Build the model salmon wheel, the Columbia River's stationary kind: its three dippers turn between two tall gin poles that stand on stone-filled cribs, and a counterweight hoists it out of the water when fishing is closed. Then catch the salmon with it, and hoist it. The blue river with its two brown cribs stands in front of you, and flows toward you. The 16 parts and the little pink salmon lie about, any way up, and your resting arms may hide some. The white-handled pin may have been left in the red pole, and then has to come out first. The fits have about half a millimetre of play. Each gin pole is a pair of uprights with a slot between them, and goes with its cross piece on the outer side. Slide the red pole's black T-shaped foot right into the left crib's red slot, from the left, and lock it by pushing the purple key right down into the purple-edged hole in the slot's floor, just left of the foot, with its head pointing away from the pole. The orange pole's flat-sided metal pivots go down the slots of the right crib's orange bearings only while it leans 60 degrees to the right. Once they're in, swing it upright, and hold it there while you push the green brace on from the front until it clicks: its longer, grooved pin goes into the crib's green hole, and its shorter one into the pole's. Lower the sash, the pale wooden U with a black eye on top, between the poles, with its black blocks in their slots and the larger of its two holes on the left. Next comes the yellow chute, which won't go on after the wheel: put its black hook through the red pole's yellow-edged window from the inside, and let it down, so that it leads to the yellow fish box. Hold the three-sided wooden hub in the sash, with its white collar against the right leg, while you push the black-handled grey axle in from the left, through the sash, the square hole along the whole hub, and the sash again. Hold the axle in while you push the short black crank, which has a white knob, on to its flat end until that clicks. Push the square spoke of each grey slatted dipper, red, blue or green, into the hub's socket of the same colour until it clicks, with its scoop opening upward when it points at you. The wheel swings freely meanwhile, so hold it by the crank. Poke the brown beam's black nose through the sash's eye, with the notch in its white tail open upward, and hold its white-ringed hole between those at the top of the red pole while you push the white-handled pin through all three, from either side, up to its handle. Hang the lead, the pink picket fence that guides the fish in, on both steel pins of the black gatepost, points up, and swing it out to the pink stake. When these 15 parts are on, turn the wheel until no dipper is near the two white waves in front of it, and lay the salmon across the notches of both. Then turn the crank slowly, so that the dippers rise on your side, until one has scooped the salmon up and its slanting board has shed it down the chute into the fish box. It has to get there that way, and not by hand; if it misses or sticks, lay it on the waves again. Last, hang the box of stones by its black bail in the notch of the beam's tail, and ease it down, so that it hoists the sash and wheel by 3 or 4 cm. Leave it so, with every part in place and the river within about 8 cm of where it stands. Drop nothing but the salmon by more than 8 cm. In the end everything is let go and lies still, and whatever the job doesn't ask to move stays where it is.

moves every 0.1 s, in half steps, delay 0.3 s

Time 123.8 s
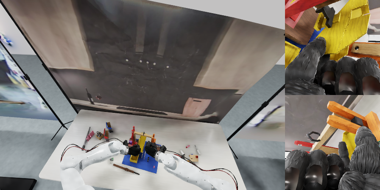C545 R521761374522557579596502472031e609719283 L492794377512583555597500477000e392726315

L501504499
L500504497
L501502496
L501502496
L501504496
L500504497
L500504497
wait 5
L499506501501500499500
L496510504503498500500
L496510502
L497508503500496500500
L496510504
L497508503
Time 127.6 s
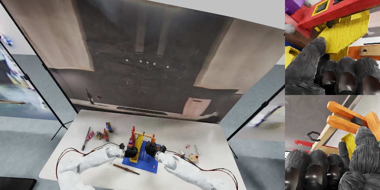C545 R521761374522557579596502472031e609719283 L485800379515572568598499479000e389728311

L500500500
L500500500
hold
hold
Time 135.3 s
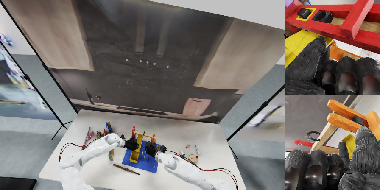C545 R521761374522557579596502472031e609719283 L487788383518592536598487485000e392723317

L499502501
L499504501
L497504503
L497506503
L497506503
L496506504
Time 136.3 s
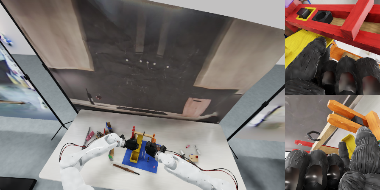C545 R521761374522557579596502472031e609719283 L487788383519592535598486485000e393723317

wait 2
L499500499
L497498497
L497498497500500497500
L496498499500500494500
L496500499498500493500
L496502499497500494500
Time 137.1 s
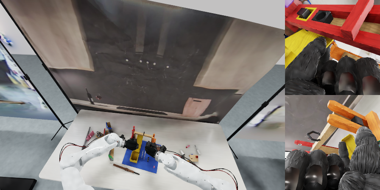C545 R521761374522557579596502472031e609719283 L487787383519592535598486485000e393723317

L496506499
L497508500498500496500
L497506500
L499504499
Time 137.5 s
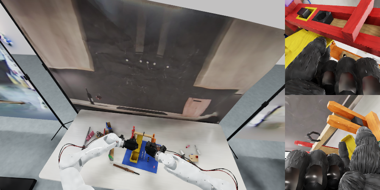C545 R521761374522557579596502472031e609719283 L486787383522591534597482485000e392724317

hold
hold
L499502499
L497504500500500497500
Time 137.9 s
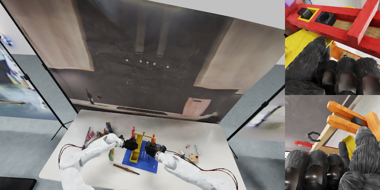C545 R521761374522557579596502472031e609719283 L486788383524591533597481485000e392724316

L497506500
L497508500
L500506500
hold
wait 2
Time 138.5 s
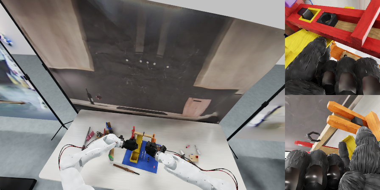C545 R521761374522557579596502472031e609719282 L486789383525591533597479485000e392725316

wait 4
R504480476500504503532 L499502499500500500518
R507462455497506506532 L497502500500500500518
R506460450496504504516 L497502500500498500512
R532488470495512509500 L494482494
R556514482489520514500 L488460486
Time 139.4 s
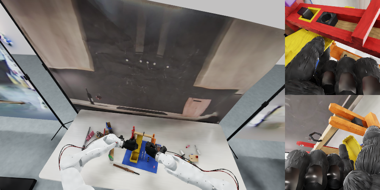C545 R521759371522558578595503470054e610718281 L486789383525591533597479484008e392725316

R555524489489518512500 L488458489
R554524493490516513500 L476458485
R561530494488520516500 L464458474
R562530499489520512500 L461460474
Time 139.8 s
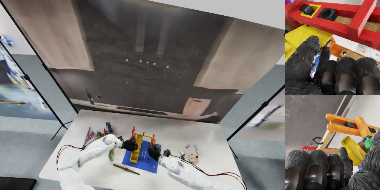C545 R528757365525564573592508461062e614712274 L485786381525591533597479485014e389723314

R557528499490518510500 L454472470
R554528499490516513500 L445482462
R559530499490518513500 L437486459
R540520499493512507500 L460490473
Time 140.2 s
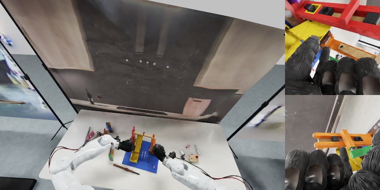C545 R539762364526572564585514449062e615707269 L479779376525591533597479485014e382719309

R538520498493512507500 L460488473499500499500
R547524498492514511500 L453482463498500496500
R561530497489518512500 L437482459498496496500
R541520498493512507500 L458488474
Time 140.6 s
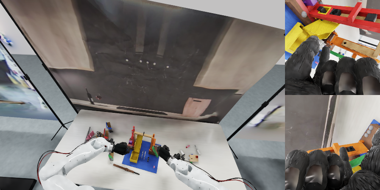C545 R548767364527578557578517440062e616704266 L469777369525591533597479485014e375714301

R544522498492514509500 L474480486494494489500
R555530497489518514500 L481466491491490478500
R561530497489518512500 L476468493491490480500
R559532496489518512500 L487472499493490482500
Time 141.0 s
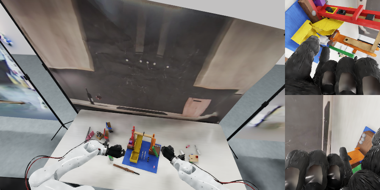C545 R557771364526583550570520431062e617701264 L460774363528591531596475488014e370709293

R564532497489520514500 L499468507491488478500
R561530497490518513500 L499474507491490480500
R561530497490518513500 L499476513491490480500
R565534496488520516500 L502472516491488478500
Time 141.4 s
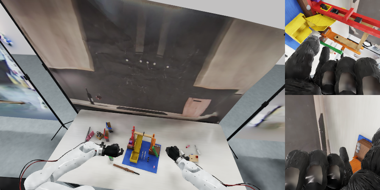C545 R566776364523588541560520423062e617699262 L458769362538588528592462495014e368707289

R561530497489518512500 L505474515494488480500
R561530497489518512500 L503476514493488482500
R562534496488520516500 L502474518491488478500
R559530496489518512500 L500478517491490480500
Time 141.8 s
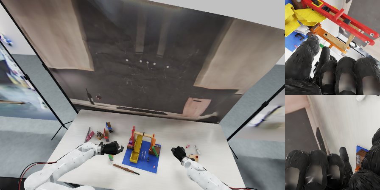C545 R580783363517594530545520413062e617698261 L458762364551582525584446507014e368708289

R558530497489518512500 L498480520493488482500
R559532499489520514500 L496476521492486479500
R557528499490518513500 L495480520493488482500
R557528499490518513500 L492482520493488482500
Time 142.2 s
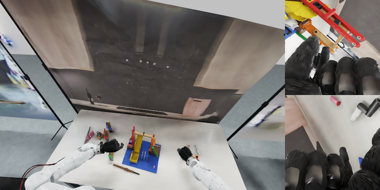C545 R592788363511597521531516406062e617698261 L459758368560576525574435518014e368709289

R561532500488520516500 L489478526492484479500
R557530499490518513500 L489480523493486482500
R557528502490518513500 L486482523493486482500
R559532499488518516500 L482480530492484479500
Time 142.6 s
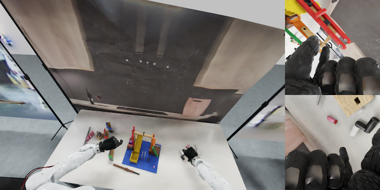C545 R603794362503599512516511402062e617700262 L458754372568568527562427529014e369710289

R557526502490518513500 L484484526493486482500
R531512502497510506500 L478484532492482479500
R507502504 L470480537491478475500e501516493
L464484540490476476500
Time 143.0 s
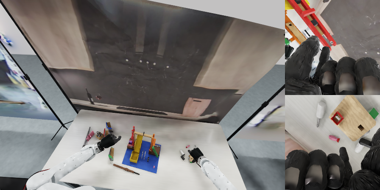C545 R615801361493600504503504400062e616703264 L455750377574560530547421539014e369711289

L461488540488474475500
L458494538488474475500
L457496536490474476500
L451500536488472478500
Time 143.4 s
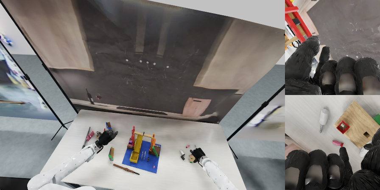C545 R618801362492600503500503400062e616704264 L449746385578549538526418551014e369714288

L447502535488472478500
L443508534487472479500
L441512532488472480500
L438516530488472480500
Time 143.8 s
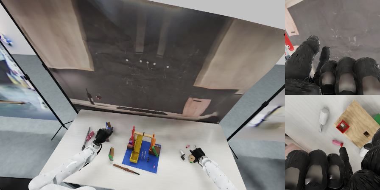C545 R618801362492600503500503400062e616704265 L439746392577539550500421561014e370716288

L437518528488470480500
L462510519494482489500
L464512515493484490500
L447518518488476483500
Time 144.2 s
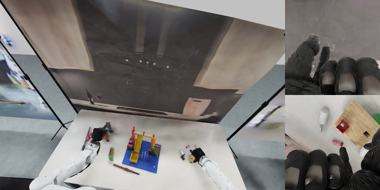C545 R618801362492600503500503400062e616704265 L427749399571533562475429566014e370717287

L461514512491482489500
L463516509493482490500
L448524511488474486500
L463518506491482492500
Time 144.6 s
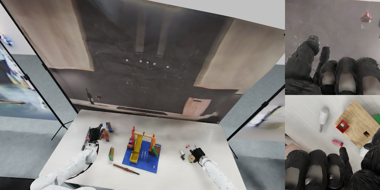C545 R618801362492600503500503400062e616704265 L418753402565531570459437566014e371719287

L465522502491484492500e503514489
L449532501488476489500e504516487
L458528498490480490500
L462528497490482490500
